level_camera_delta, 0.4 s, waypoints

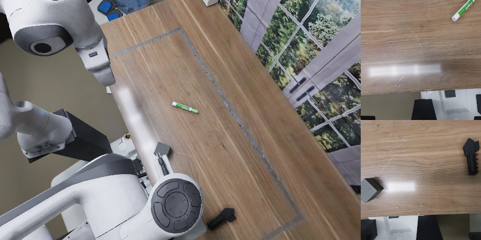R -16 572 -28, -3 100 0, 41 1 -91, 78. L -251 577 372, 0 100 0, 40 0 -92, 78. Camera 855, 0 95 30, 100 0 0

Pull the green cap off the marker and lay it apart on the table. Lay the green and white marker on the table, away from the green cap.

R535566637499533522500 L586569488501532486500
